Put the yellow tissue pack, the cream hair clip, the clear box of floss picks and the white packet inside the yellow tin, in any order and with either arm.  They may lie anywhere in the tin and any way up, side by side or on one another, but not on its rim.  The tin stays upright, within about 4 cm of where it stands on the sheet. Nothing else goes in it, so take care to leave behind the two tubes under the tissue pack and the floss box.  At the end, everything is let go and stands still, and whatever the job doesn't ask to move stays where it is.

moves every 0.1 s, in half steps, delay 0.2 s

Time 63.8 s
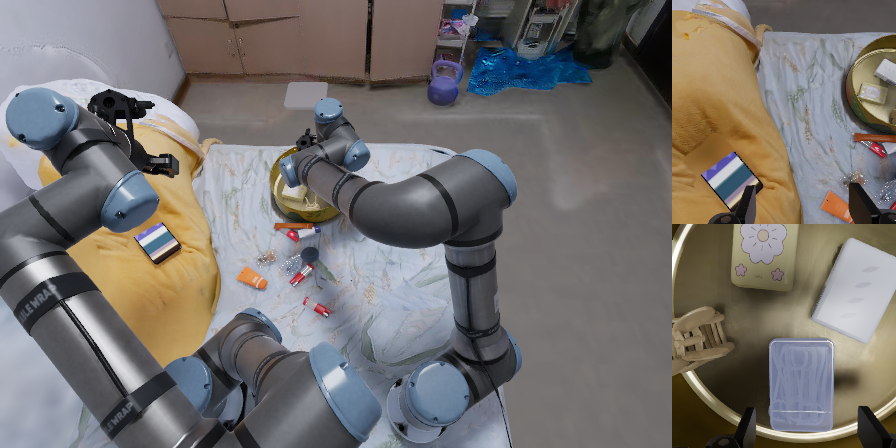C556 R498733451503599511517489598070 L410643380497588548600501505065

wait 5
R517482492
R562436472
R619378439
R677328400
R653352409
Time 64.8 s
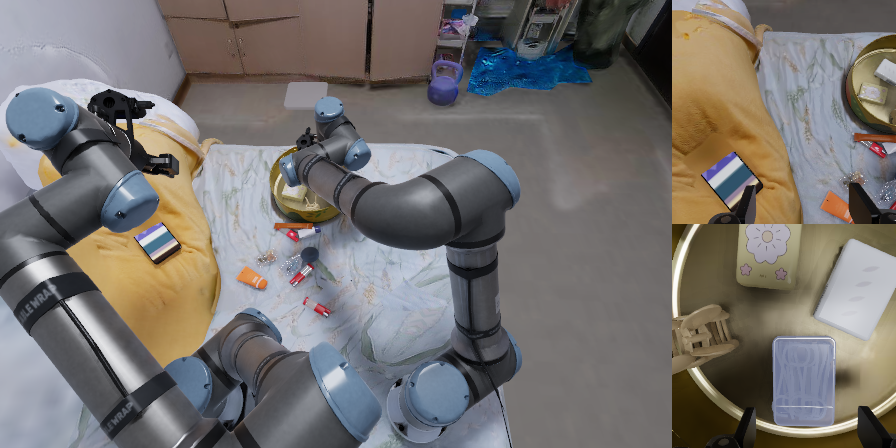C556 R504726448503599511517489598070 L410643380497588548600501505065

R672344386
R666358375
R644382386
R606416413
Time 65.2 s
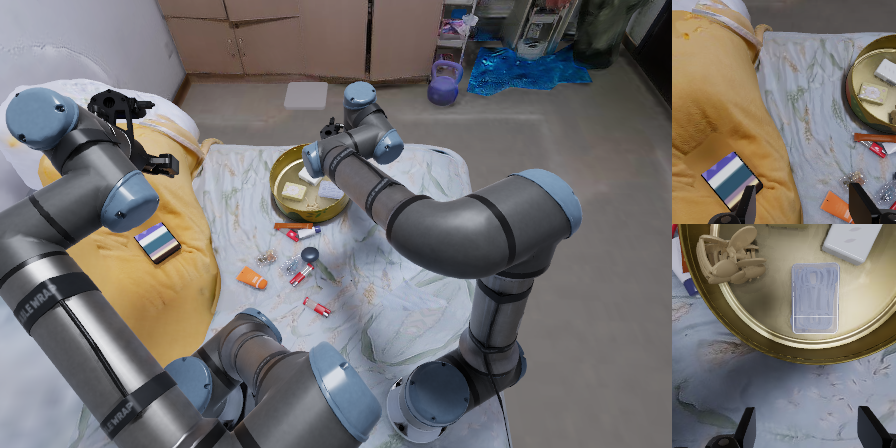C556 R521709437503599511517489598070 L410643380497588548600501505065

R568450444
R536476469
R518490484
R509496493
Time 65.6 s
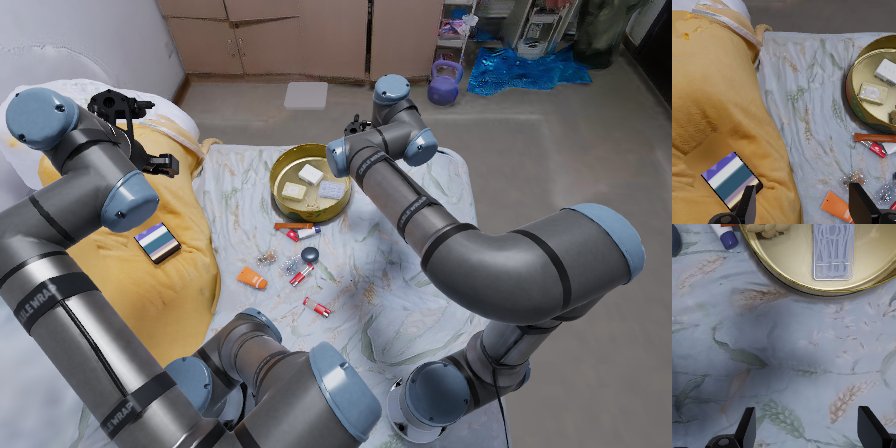C556 R534699427503599511517489598070 L410643380497588548600501505065

hold
R497504504
R495504505
R495506505
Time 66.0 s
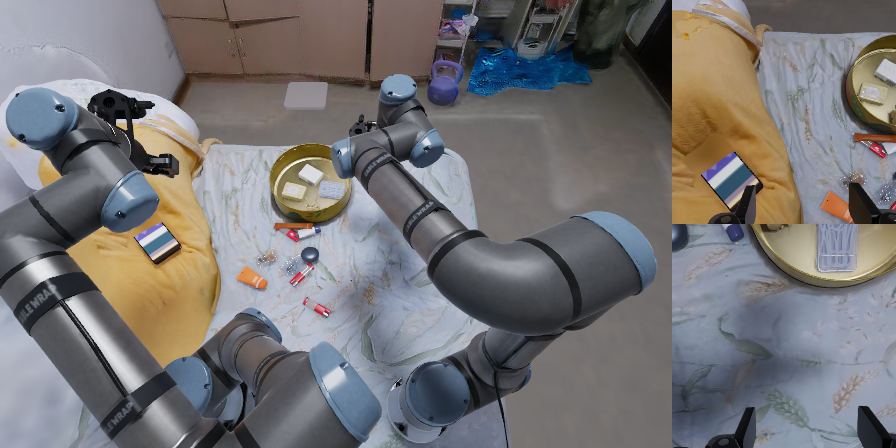C556 R535698426503599511517489598070 L410643380497588548600501505065

R495506505
R495506505
R495506505
R495504505
R495504505
R495504505
R495504505
R495502505
R496502503
R496500503
R497500504
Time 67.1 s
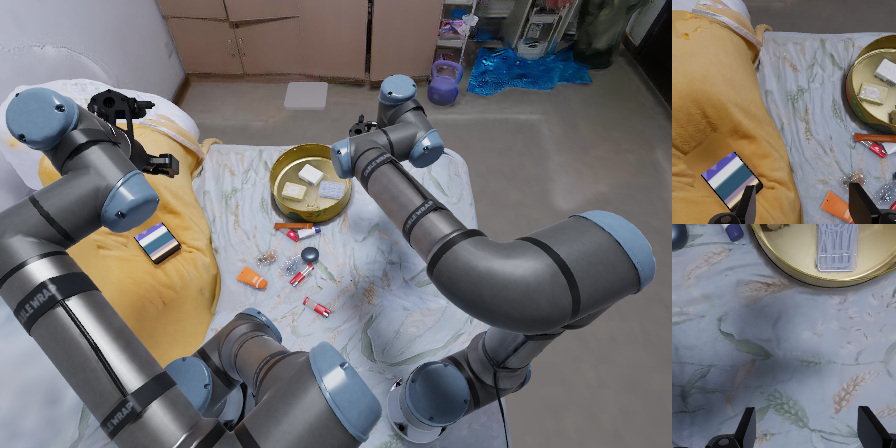C556 R535698426503599510517489598070 L410643380497588548600501505065

hold
hold
hold
hold
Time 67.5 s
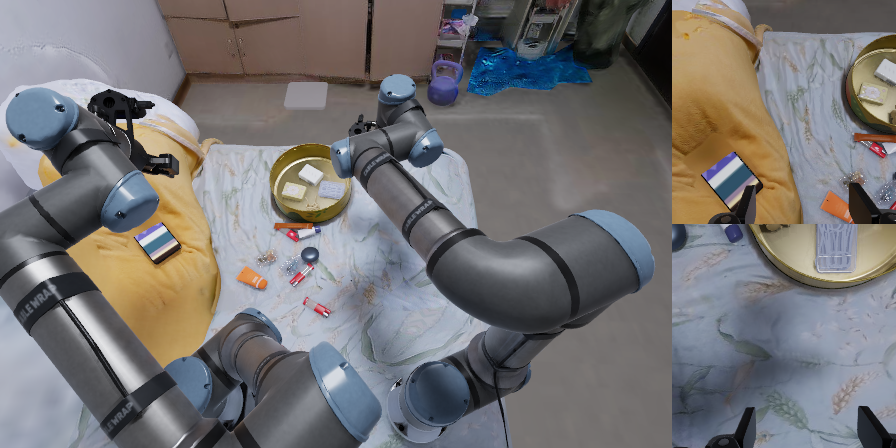C556 R535698426503599511517489598070 L410643380497588548600501505065

done
